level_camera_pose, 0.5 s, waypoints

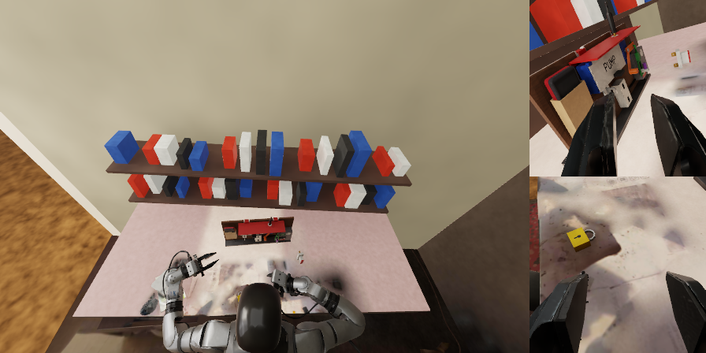R 39 937 269, -83 53 19, 23 1 97, 55. L -186 863 349, 88 -7 47, 47 35 -81, 24. Camera 1021, 2 72 70, 100 -3 0
R510734317417553519523501597055 L453716337588493547547535419024

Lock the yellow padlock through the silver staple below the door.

R488740311445583487478500598056 L454716337588493547546536419025
